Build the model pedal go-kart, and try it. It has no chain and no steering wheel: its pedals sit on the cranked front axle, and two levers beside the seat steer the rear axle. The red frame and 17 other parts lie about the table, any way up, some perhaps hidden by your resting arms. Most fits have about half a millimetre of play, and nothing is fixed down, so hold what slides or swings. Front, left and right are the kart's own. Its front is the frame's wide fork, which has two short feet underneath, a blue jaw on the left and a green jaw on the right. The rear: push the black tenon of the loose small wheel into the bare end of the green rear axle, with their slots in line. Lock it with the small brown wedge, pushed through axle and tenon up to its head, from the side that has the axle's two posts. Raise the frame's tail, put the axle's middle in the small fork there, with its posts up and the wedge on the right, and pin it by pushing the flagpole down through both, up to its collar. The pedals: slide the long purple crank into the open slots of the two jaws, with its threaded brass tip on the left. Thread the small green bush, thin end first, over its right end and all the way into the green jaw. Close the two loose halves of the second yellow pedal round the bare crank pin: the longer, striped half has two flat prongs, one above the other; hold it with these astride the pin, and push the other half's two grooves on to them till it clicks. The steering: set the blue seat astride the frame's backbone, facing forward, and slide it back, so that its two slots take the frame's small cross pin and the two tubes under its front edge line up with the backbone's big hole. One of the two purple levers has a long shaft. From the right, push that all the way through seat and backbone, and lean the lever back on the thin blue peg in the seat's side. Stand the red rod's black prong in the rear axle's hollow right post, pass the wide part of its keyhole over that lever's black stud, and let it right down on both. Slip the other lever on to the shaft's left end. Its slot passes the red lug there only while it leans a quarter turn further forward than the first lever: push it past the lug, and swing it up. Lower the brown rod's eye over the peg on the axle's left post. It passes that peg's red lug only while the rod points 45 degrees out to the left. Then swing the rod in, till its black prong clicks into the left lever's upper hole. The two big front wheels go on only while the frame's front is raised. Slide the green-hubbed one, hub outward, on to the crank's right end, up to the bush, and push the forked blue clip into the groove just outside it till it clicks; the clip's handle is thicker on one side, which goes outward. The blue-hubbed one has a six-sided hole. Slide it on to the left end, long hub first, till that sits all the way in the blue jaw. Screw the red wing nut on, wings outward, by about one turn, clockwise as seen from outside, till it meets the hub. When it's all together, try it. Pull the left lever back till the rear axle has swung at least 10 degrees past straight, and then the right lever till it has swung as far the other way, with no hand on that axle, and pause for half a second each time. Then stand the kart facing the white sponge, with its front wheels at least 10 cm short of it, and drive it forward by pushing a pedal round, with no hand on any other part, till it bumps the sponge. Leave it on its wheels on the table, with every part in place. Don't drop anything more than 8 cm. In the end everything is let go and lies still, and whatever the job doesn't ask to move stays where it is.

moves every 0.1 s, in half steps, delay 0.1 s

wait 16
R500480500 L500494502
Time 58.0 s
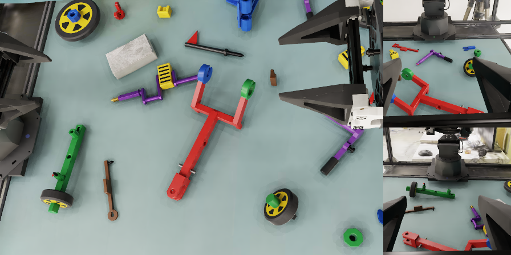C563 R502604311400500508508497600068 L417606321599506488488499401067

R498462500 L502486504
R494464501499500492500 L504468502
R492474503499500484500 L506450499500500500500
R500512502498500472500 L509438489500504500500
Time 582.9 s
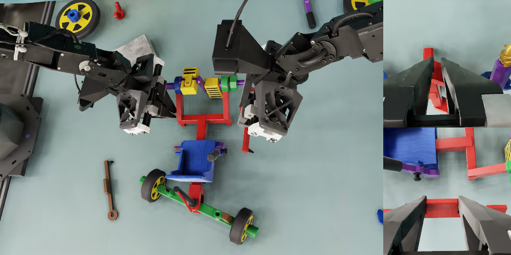C563 R482647316436577497513515598029 L447669331539591489517505598006

R452470456505500530490
R464478457502500522490
R472484460502502518490
R469470493508508523490
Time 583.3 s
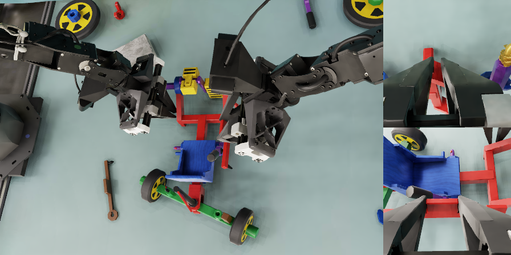C563 R475643308425566499511514598029 L447669331539591489517505598006

R464454525515516531490
R478474502508510519490
R493498460499498506490
R493498438499498512490
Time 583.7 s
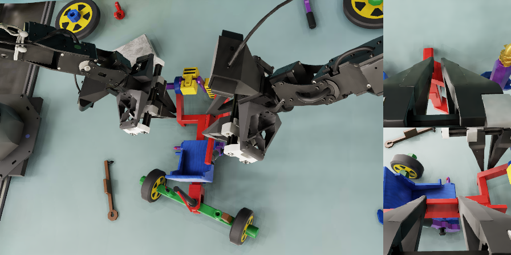C563 R471638309417556506515511598029 L447669331539591489517505598006

R485484443506508524490
R490482455513516529490
R497488464516520527490
R506506473516518525490
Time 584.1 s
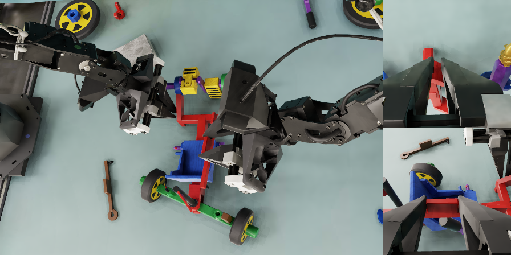C563 R470637300412546513519510598029 L447669331539591489517505598006

R510522477514516523490
R508534477510508519490
R504534478507500515490
R502530480505496512490
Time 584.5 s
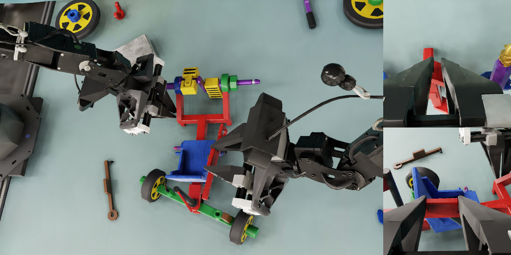C563 R471642297409534524527506596029 L447669331539591489517505598006

R503526484505496510490
R501520484503496508490
R501516488501496506490
R501512488
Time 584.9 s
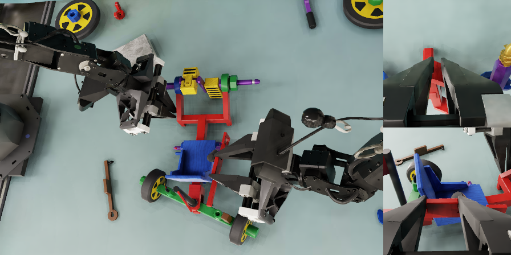C563 R472647295408530524526505596029 L447669331539591489517505598006

R501510488
R501510488
R501510490
R501510492
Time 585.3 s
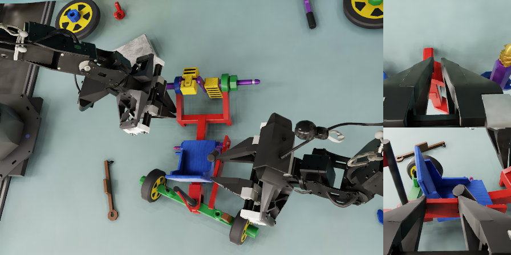C563 R472650295407529523526506596029 L447669331539591489517505598006

R501506492
R501500492
R501496492
R501496492
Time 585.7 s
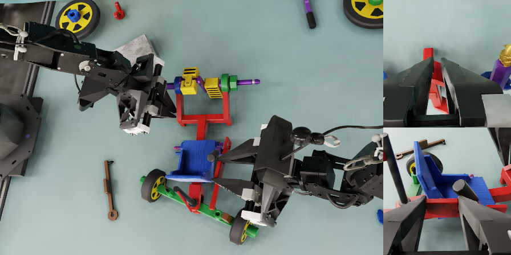C563 R472651295407529523526505596029 L447669331539591489517505598006

R501496492
R499496492
R501496492
R499498492
R499498494
R500496496
R500496496
R499496494
R499496494
R500496496
R500496496
R499496494
R500496496
R500496496
R499500494
R501502492502498502490
R501506492
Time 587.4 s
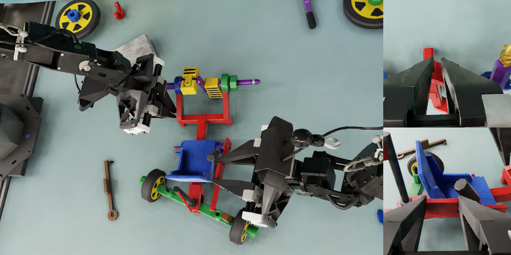C563 R472651294407529523525505597029 L447669331539591489517505598006

R501506492502500504490
R501506492
R501506490502500504490
R499504492
